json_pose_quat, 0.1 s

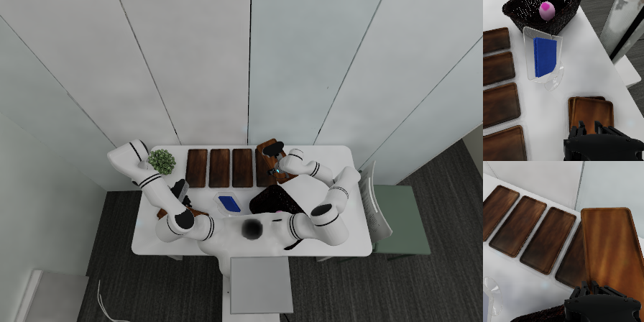R 347 -121 164, 31 15 -94, 45 -90 0, 6. L 173 293 131, -12 -37 -92, -95 30 0, 17. Camera -186 23 1305, 46 1 -89, -1 -100 -2
{"right": {"position": [0.347, -0.121, 0.164], "rotation": [0.039, -0.959, -0.225, -0.169], "gripper": 0.006}, "left": {"position": [0.173, 0.293, 0.131], "rotation": [0.161, 0.578, -0.791, 0.116], "gripper": 0.017}}

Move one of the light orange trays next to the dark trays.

{"right": {"position": [0.354, -0.130, 0.156], "rotation": [0.033, -0.966, -0.193, -0.166], "gripper": 0.000}, "left": {"position": [0.159, 0.315, 0.118], "rotation": [0.165, 0.583, -0.787, 0.114], "gripper": 0.018}}
